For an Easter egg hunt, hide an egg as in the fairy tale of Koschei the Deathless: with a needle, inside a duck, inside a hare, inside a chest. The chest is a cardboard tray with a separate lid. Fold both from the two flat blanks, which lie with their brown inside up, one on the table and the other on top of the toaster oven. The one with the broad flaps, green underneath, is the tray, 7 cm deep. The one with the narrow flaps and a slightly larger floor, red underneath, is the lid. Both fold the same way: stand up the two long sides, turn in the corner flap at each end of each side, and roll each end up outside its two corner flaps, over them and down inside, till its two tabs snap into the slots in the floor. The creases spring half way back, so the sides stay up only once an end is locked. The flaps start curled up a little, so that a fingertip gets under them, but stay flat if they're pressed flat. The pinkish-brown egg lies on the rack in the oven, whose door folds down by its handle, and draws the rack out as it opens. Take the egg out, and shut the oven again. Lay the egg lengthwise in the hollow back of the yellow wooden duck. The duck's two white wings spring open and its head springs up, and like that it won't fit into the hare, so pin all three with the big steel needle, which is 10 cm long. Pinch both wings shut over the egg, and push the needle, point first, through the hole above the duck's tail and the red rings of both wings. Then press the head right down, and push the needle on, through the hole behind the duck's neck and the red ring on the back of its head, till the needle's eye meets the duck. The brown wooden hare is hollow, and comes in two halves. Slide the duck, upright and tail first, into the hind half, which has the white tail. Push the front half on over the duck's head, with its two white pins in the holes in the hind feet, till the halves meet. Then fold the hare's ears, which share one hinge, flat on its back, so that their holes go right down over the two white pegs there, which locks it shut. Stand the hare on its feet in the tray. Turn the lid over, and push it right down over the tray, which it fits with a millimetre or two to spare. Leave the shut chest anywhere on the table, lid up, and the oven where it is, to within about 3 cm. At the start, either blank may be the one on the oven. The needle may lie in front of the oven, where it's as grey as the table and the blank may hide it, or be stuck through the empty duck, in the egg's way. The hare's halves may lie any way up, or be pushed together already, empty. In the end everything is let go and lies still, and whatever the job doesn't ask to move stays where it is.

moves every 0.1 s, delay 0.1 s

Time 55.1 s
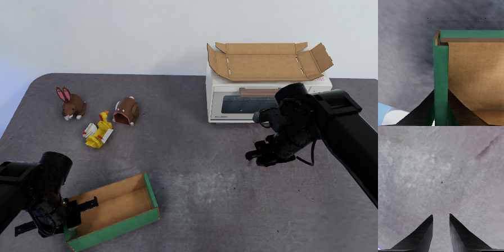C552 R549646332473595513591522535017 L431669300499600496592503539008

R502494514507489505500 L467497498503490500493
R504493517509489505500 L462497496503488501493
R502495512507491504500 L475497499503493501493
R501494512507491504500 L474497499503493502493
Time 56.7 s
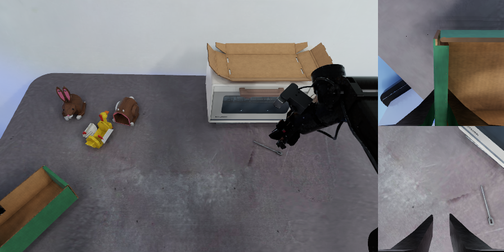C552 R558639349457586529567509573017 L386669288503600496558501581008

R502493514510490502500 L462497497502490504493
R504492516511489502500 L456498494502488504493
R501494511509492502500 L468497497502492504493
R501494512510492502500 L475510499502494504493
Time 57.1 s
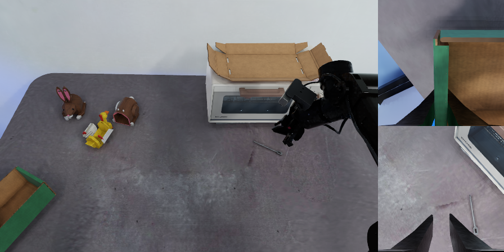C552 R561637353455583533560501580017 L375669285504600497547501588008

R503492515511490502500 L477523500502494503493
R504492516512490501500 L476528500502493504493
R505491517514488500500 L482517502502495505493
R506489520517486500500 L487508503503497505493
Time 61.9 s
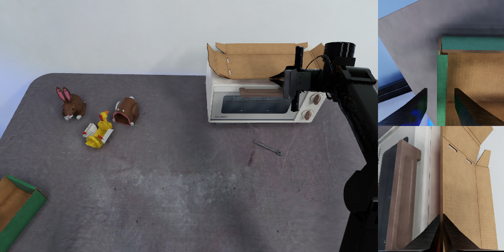C552 R565632395442552563500422563003 L367672285501600499539500592030

R503503500 L501489499
R502503499 L501491499
R501503499 L501492499
R501502500 L501492499
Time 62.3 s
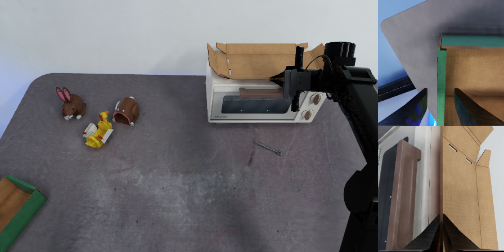C552 R565632395442552563500423563003 L366668285501600499539500592030

R501502500 L501491499
R501502500 L501493499
R501502500 L501496499
R501502500 L501499499
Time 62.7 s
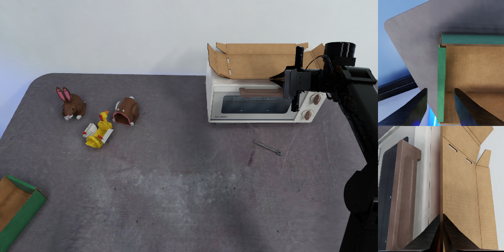C552 R565632395442552563500423564003 L366665285501600499538500592030

R501502500
hold
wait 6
R500487494
R500474488
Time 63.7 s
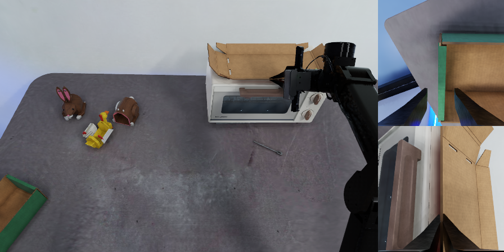C552 R565632395442552563500423564003 L367665284501600499539500592030

R498464484
R488463478503497501498
R479468472504495502498
R475472471505495502498
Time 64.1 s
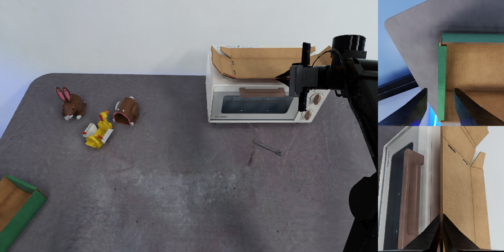C552 R566626388446557562500427568003 L367665284501600499539500592030

R473478472505495502498
R472482472506495502498
R471484472506495503498
R470484472505495503498
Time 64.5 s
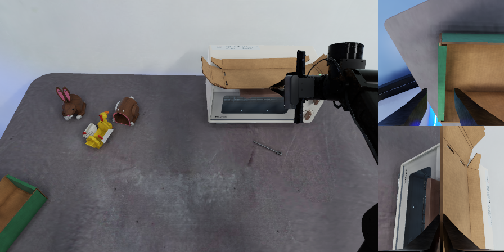C552 R558624376445558560498427569003 L367665284501600499539500592030

R471485472505496503498
R471486472505496503498
R471485472506495503498
R471485472506495503498
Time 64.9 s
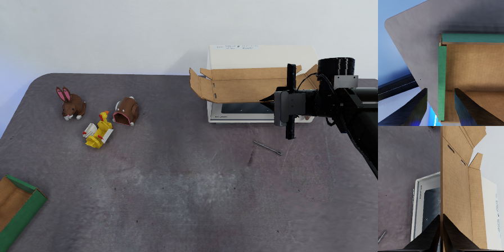C552 R550624364444559558497428569003 L367665284501600499539500592030

R471485472505495503498
R471485472505496503498
R471485471505496503498
R472485471505496504498
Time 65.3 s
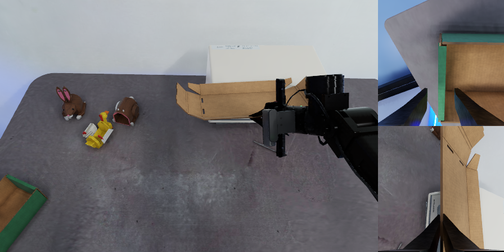C552 R541625352443560557495429570003 L367665284501600499539500592030

R472487472506496504498
R471489472506496504498
R472489472505495504498
R473492473505496505498
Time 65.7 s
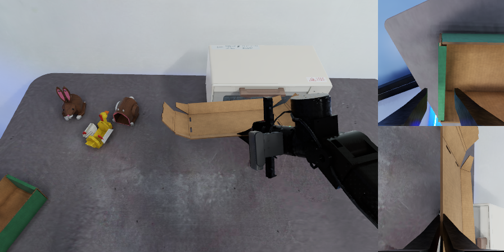C552 R533628340442560555493429570003 L367665284501600499539500592030

R474497473505496505498
R474498475504496505498
R475500477505496505498
R476503478505496505498
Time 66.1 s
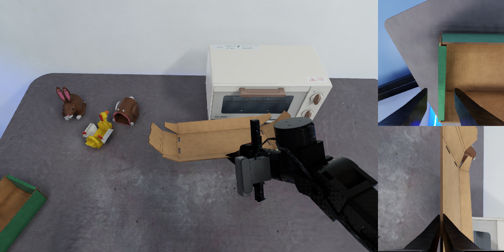C552 R526634329442561553491430571003 L367665284501600499539500592030

R477505479504496506498
R477504479504496506498
R477505479504496506498
R477505480505496507498
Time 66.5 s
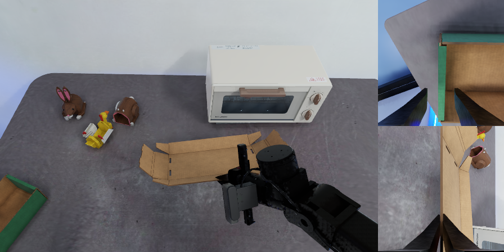C552 R520643320441563551489431572003 L367665284501600499539500592030

R477505480504496507498 L508500504501506499470
R476505480504496507498 L515500508502511498469
R475505480504497507498 L520501510502513497483
R475505480504497508498 L520501510502514496500
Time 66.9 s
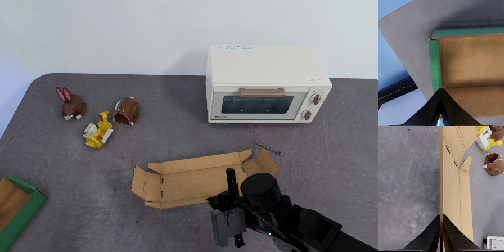C552 R515654311441564549487432572003 L369664286501600500546499589000

R475505480503497508498 L521501510502514496500
R475506481502497508498 L521501510502514496500
R476508482501497508498 L521501510502514496500
R477510484500497508498 L521501510503514497500
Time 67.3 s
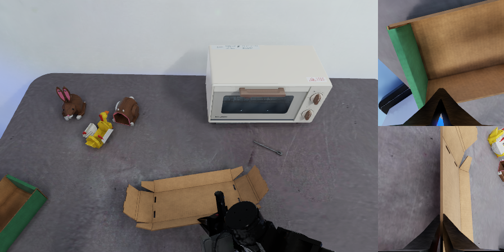C552 R510664302441565548486433573003 L377664290506600502561495579000

R477509486500496508498 L520501509503513497500
R480500491501496508498 L514501506502509497500
R485500494499497508498 L511501505501508497500
R486501497498497507498 L511502505501507498500
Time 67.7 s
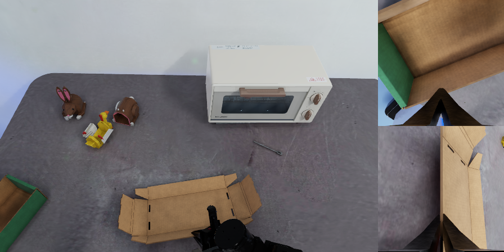C552 R507672298440565547486434574003 L382664293509600504572491569000

R487503497497496507498 L512501505501507498500
R488500497498496507498 L510501505501506498500
R488498497499496507498 L508501504501504498500
R487496497499496507498 L507501502501503498500
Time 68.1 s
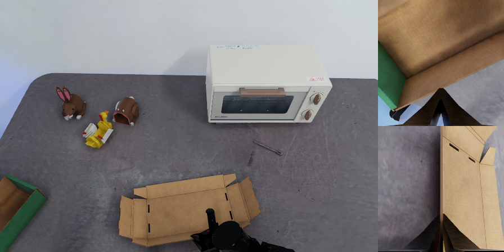C552 R506677298440567545486437576003 L385664295510599504577490563000

R487495497499496507498 L507501502501503498500
R487494497498496506498 L507501502500504498500
R487495497498496506498 L507501502500504498500
R488495497499496506498 L506501502500503498500
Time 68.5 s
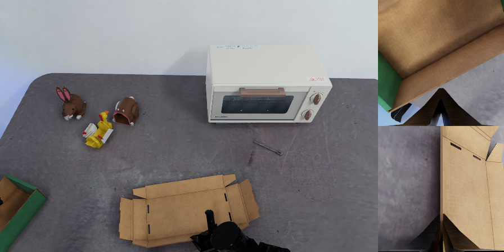C552 R506680298440567544487438577003 L387664296511599504579488560000

R489493497499496506498 L505501502
R490492496500496505498 L503501501
R490491496500496505498 L503501501
R490491496500496505498 L502501501
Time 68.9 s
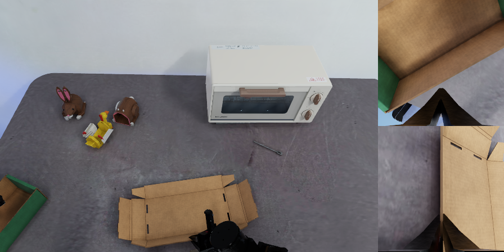C552 R505681298440567543487438578003 L388664296512599504580488559000

R490491496500496505498 L502501500
R490491496500496505498
R491492497500497505498
R493493499501498504498
R496494501
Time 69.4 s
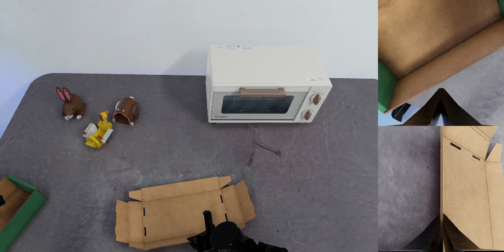C552 R504680297437566541487439578003 L388664296513599504580487559000

R498496501
R499498501
hold
hold
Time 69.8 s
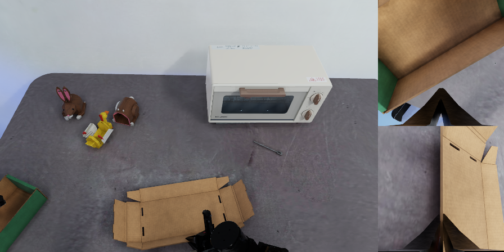C552 R503679297435564541487438578003 L388665296513599504580487559000

R500500501493500499498 L511500506502508499500
R500500502486500497498 L522500512503515497500
R501503501480500496498 L529499516504520496500
R502506498478500496498 L529499516504520495500
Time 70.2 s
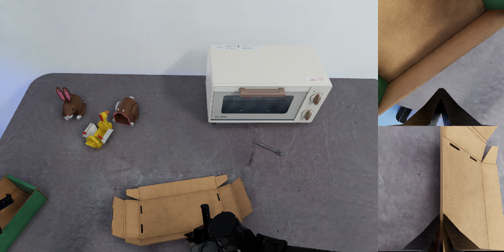C552 R502677299436568535487445582003 L394665299516599504586484548000

R503507496478500496498 L529499515504521495500
R503506496478500496498 L529500515505521495500
R503506497478500496498 L529499516505520495500
R503506496478500496498 L529499516505520495500
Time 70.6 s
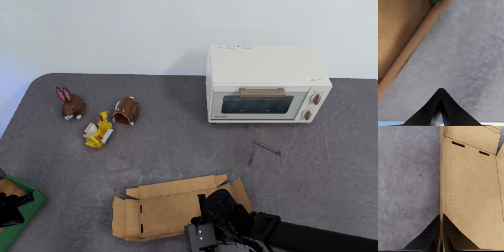C552 R502678300439577517485467593003 L405664304523597504595476522000

R503506496478500496498 L529499517505520495500
R503506496477500496498 L529498517505520495500
R503504495484500497498 L529498517505520495500
R504503493492499498498 L529498517505521495500
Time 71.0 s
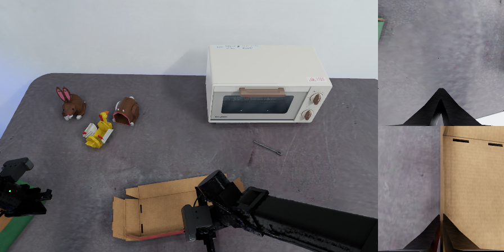C552 R502679302442581499485491598003 L416664310531595502595469496000

R503505493496499498498 L529499517505521494500
R503507494497500498498 L530499517505520494500
R503508495497500499498 L530498516505520494500
R503508495 L530498517506520494500
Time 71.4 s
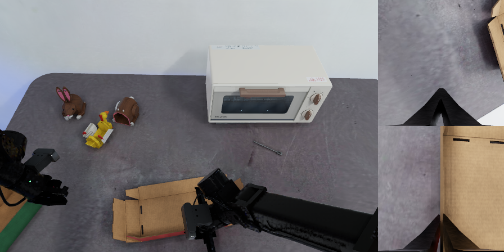C552 R502680301442581496484494599003 L427664316537593498588464470000

R503506495497500499498 L530498517505520493500
R502503496 L531498516505520493500
R502503496 L532498515505520493500
R503503495497500498498 L532498515505520492500
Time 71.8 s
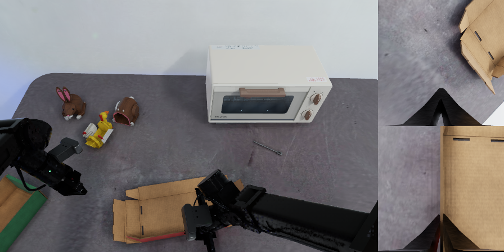C552 R502681301442581496484494599003 L439664322543590493574460446000

R502503496 L531498516504520492500
R502503496 L531498515504520492500
R502503497 L532498514504520492500
R502502497 L532498514504520491500
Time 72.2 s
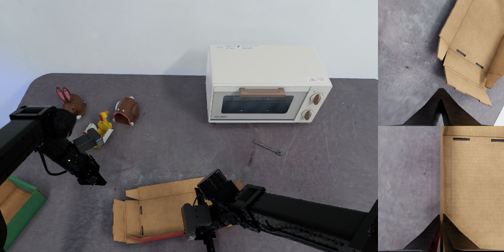C552 R502681301442581495484494599003 L450664329548586486554458427000

R502502497 L530499513504519491500
R502502497 L526499510503516493500
R502502498 L522498508502513494500
R502502498 L518500506501510495500
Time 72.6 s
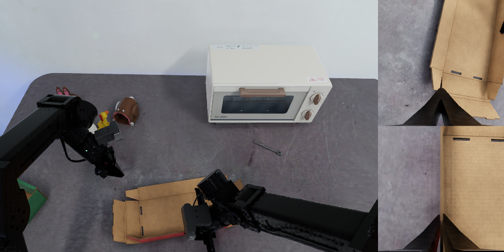C552 R502681301442581495484495599003 L460663334552583479532459415000

R502502498 L514503504500508496500
R502501499 L511503503500506496500
R501501499 L510503503500505497500
R501501499 L509502503500504497500
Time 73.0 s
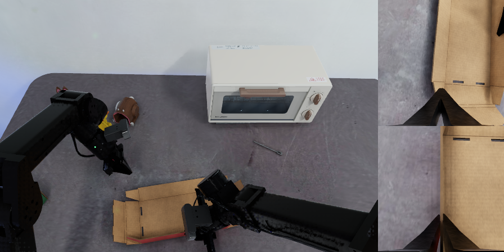C552 R502681300442582494484496599003 L465664336553581476522459412000

L509502502500504497500
L509502502500504497500
L509502502500504497500
L506501501500503498500
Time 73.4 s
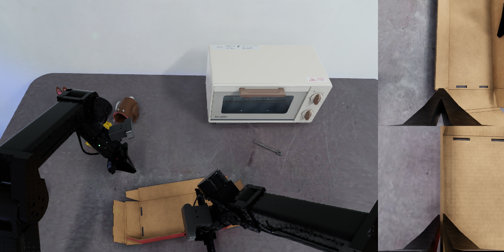C552 R502681300442582494484496599003 L467665337554580474517460410000

L504500499
L503500499
L502500499
L502500499
L502500499
L502500499
hold
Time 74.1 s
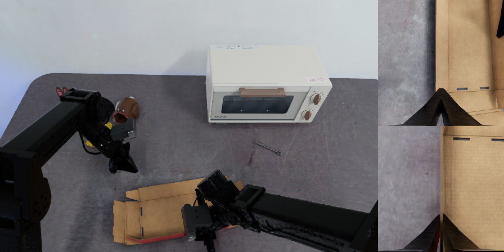C552 R502681300443582494484496599003 L468665337554580473515460410000

hold
hold
R501501500 L504515501
R501502500 L508529501
R501502500 L508532502
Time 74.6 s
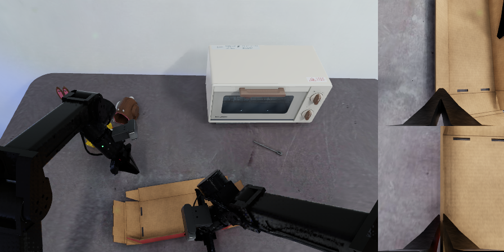C552 R502681300443582494484496599003 L469668337554579472514459410000

L506532501
L504534500
L503531500
L504519494
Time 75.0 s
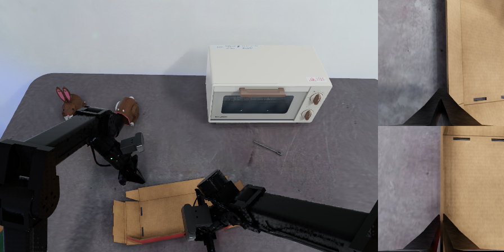C552 R502681300443582494484496599003 L472683336554579472514458410000

L505510488
L504495486
L504483485
R499500502 L494486485498500502500
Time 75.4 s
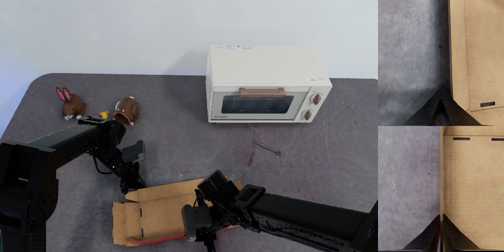C552 R502681300442581493483496598003 L472684333554580474514461409000

R499500503 L485494486498500504500
R499501503 L478501485498501506500
R500501504 L474502487499502507500
R500501505 L479500487500502506500
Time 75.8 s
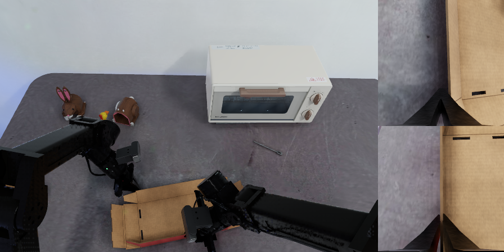C552 R502681299442581492482497598003 L468681330551582475515462409000

R500501505 L484497487500502505500
R500501505 L498493488500502503500
R500501505 L509491488
R500501505 L509493491
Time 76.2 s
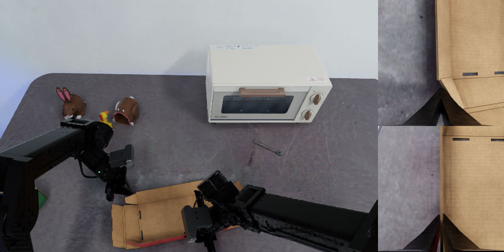C552 R502681299442581492482497598003 L464680327547585475515465408000

R500501505 L506496494
R501501505 L501489485504498500500
R501502505 L499481475511498499500
R500501505 L499482481512498499500
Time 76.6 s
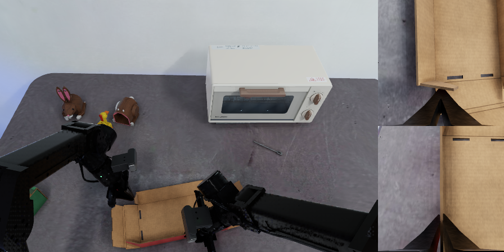C552 R502681299442581492482497598003 L466676321546586477514467407000

R500501505 L499487481513498500500
R501501505 L499489474513498502500
R500501505 L499490480511499502500
R500501505 L500498480509498503500
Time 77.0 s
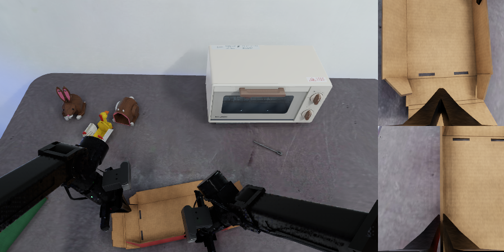C552 R502681299442581492482497598003 L466670311547588490514482403000

R501501505 L502505473509498504500
R501501505 L502504478507498503500
R501502505 L502504479508498502500
R500501505 L502505473509498503500
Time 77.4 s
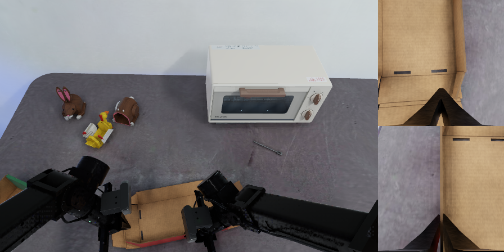C552 R502681299442581492482497598003 L467671300544590498514491401000

R500501505 L502503478507498503500
R501501505 L501515490506497502500
R501501505 L501526495505497501500
R500501505 L500522498504497501500
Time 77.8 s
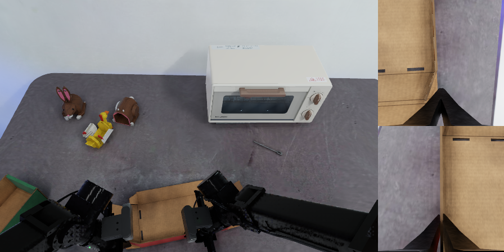C552 R502681299442581492482497598003 L468676291541591503514497401000

R500501505 L501508511504497500500
R501501505 L501501521504498499500
R501501505 L500499517503498499500
R501501505 L501497515503500499500
